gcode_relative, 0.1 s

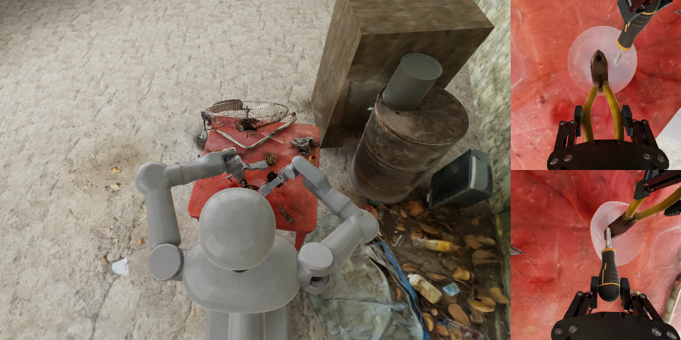R 473 -107 127, 19 38 -90, 65 64 41, 26. L 457 15 110, 10 -21 -97, -91 -41 0, 48. Camera -140 -50 1324, 49 2 -87, 3 -100 0

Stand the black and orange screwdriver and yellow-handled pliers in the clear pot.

T1 G91 G1 X-0.9 Y2.6 Z-3.7 A0.0 B0.1 C0.0 S0.0
T2 G91 G1 X0.1 Y-0.1 Z0.4 A0.0 B0.0 C0.0 S4.0
